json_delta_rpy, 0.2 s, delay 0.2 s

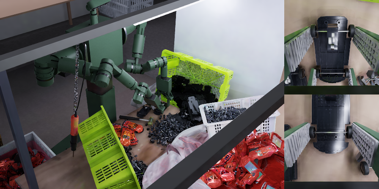R 365 147 20, -1 53 -85, 100 1 0, 58. L 365 222 32, -1 9 -100, 100 1 -1, 59. Camera 1213 -1298 1292, -46 68 -56, 83 56 0

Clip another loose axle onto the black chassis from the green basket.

{"right": {"position": {"x": 0.9, "y": -0.5, "z": 0.1}, "rotation": {"roll": -0.1, "pitch": 0.3, "yaw": 0.2}, "grip": 0.82}, "left": {"position": {"x": 0.4, "y": -1.5, "z": -6.8}, "grip": 0.68}}
